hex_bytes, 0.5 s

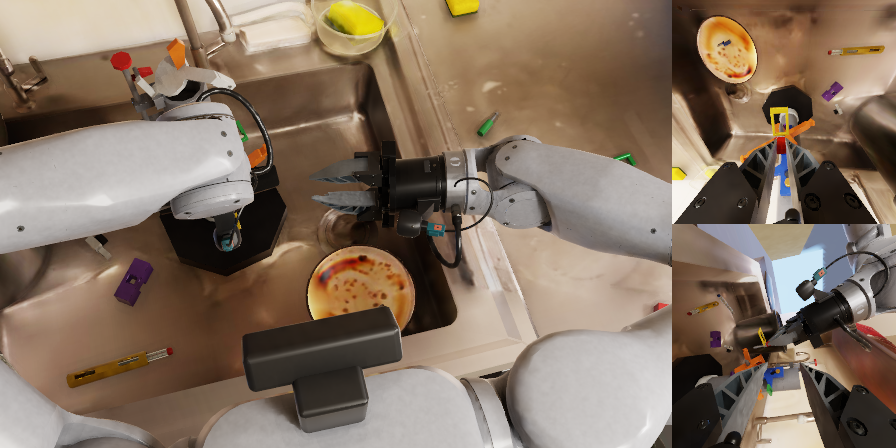R -20 763 422, -100 4 0, -4 -98 18, 37. L -145 796 429, -7 94 35, -97 3 -26, 9. Camera 1115, 0 90 44, 100 0 0

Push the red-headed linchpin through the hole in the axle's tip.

80080080080080080090870080685A76585C725FFF
